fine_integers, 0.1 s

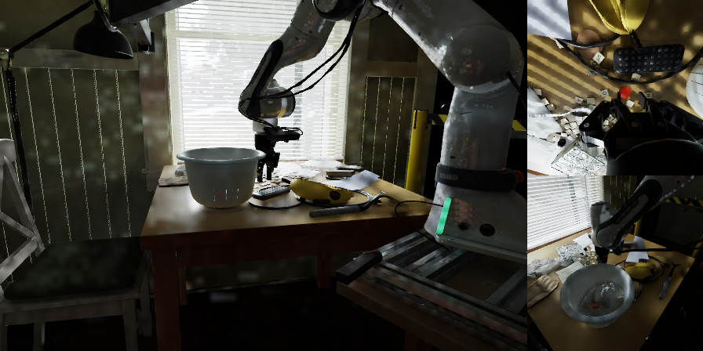R 668 -12 42, -1 0 -100, -11 99 1, 45. Camera -257 727 322, 76 -61 -22, -62 -78 1
66780,-1235,4231,1651,-31271,-78,4478

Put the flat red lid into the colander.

66994,-1460,4233,1241,-31353,15,4446
